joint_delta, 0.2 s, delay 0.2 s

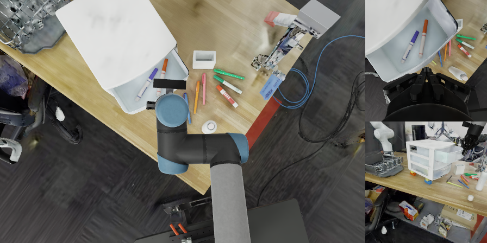R joints -193 -80 103 -123 -84 5, 597 30 279, 19 7 -98, -28 -95 -13, 1. Camera 459 7 1217, 8 -2 -100, -24 -97 0

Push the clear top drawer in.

R540603365527493539499
